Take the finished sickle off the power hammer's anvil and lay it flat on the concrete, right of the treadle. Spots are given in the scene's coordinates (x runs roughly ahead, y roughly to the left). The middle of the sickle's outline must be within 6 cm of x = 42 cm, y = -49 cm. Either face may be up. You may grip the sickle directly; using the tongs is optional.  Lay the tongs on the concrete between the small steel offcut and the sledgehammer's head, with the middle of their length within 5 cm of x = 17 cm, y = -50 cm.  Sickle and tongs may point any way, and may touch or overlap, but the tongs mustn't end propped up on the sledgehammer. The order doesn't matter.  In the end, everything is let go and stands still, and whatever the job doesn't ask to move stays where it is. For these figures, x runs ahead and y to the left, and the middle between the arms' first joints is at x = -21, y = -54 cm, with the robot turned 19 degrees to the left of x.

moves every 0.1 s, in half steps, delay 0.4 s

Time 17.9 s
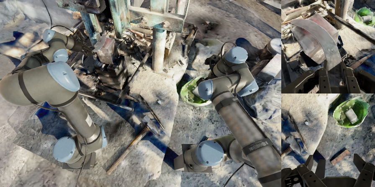C561 R595697375498599513599500517088 L416709453554577534553500415030

L525470462500488500490
L548452454500480500490
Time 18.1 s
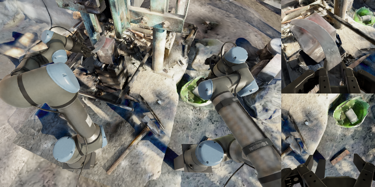C561 R595697375498599513599500517088 L416709450554577534553500415030

L574434446500470500490
L580430445500470500490
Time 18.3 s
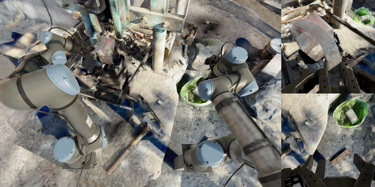C561 R595697375498599513599500517088 L416708447554577534553500416030

L582432443502468500490
L582430445502470500490
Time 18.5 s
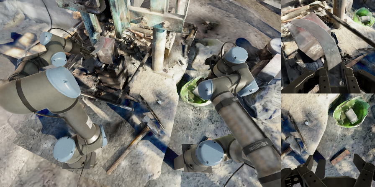C561 R595697375498599513599500517088 L418705444553577536557500418030

L572440452502472500490
L563446459500476500490
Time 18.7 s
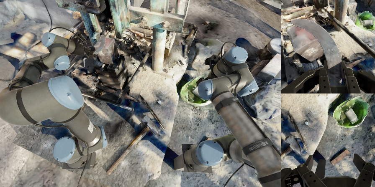C561 R595697375498599513599500517088 L424699439549577541564500423030

L534470475500486500490
L515484489
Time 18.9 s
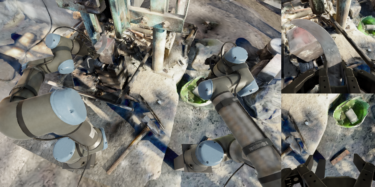C561 R595697375498599513599500517088 L432693434545577546572500430030

hold
hold
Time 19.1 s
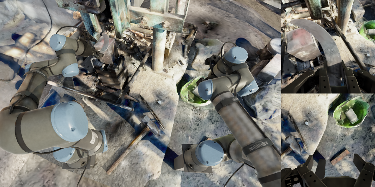C561 R595697375498599513599500517088 L438688430541577550577500437030

hold
L508504501
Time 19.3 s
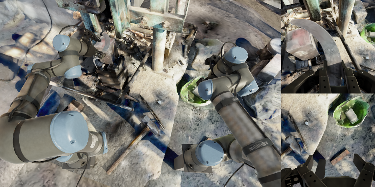C561 R595697375498599513599500517088 L441685427538577551580500440030

L528518502496498502490
L560538503492496503490
L592556500488494505490
L620568496490492505490
